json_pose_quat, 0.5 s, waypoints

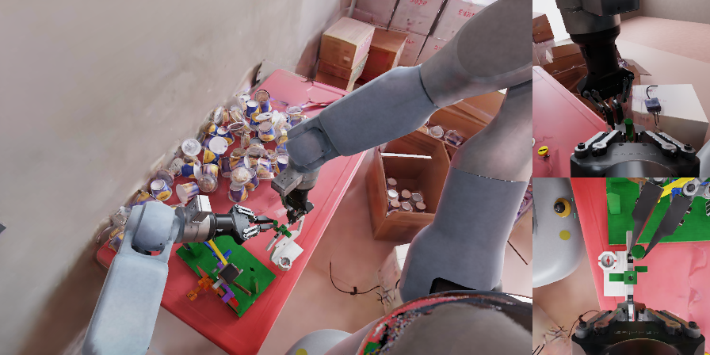R 322 -316 158, 1 9 -100, 99 -17 -1, 8. L 341 -249 231, -51 -70 -50, -77 63 -10, 11. Camera 149 61 906, 34 -50 -80, -82 -57 0
{"right": {"position": [0.322, -0.316, 0.158], "rotation": [0.032, -0.764, -0.644, -0.032], "gripper": 0.008}, "left": {"position": [0.341, -0.249, 0.231], "rotation": [0.431, 0.351, -0.792, 0.251], "gripper": 0.011}}

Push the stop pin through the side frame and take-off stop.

{"right": {"position": [0.323, -0.316, 0.159], "rotation": [0.031, -0.763, -0.645, -0.032], "gripper": 0.000}, "left": {"position": [0.334, -0.270, 0.222], "rotation": [0.467, 0.349, -0.776, 0.240], "gripper": 0.000}}
